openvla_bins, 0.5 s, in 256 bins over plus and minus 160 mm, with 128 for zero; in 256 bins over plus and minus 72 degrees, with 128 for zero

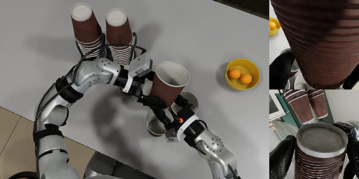R 74 26 749, -65 -67 36, -73 41 -55, 65. L 76 7 733, 94 31 17, -11 71 -70, 78. Camera 961, 0 -33 -94

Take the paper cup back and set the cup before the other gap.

128 128 128 128 128 128 203 128 129 128 128 128 128 255
